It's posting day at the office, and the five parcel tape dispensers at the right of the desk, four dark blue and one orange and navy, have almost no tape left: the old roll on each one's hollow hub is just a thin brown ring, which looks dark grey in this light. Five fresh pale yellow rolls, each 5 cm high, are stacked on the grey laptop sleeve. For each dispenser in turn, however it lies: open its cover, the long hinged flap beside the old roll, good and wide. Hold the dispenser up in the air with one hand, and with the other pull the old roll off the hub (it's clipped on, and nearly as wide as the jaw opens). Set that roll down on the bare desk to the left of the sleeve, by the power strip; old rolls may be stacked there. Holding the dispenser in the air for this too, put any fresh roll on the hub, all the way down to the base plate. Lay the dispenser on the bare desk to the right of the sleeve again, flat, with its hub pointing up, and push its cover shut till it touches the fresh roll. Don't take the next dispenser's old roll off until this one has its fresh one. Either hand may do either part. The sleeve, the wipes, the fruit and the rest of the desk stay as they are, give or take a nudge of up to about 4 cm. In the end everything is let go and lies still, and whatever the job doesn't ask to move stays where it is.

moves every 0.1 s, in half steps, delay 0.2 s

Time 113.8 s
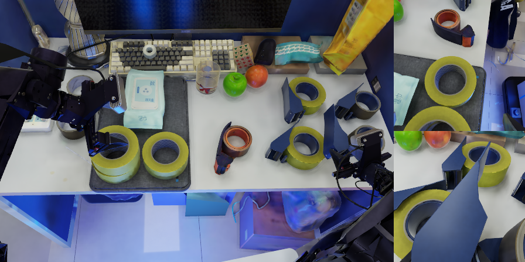C559 R605684347462545580590501543041 L470649338570570516522500403087

R414478481510454502490
R416478483510456502490
R418478483511458504490
R418478483511460504490
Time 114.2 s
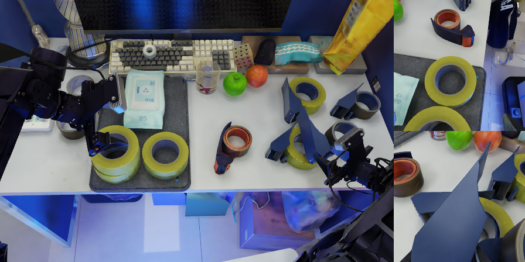C559 R590684344442547566575500566041 L470649338570570516522500403087

R418478483509462506490
R419478486509462506490
R421482486509464506490
R422482484507466506490
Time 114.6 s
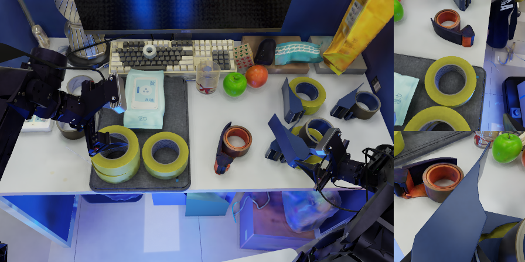C559 R576683340427546550556499583041 L470649338570570516522500403087

R422482484507466506490
R424484485505466505490
R424484485505466505490
R424486483503466505490
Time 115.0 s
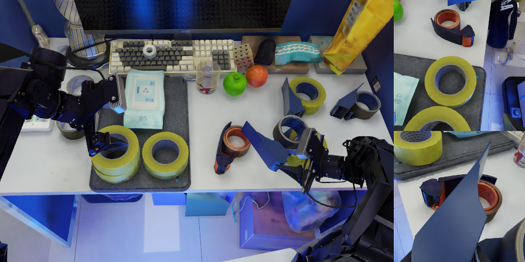C559 R562683337417545533535497594041 L470649338570570516522500403087

R426486481503466505490
R426486481501466504490
R426486481501466504490
R427486479501466504490
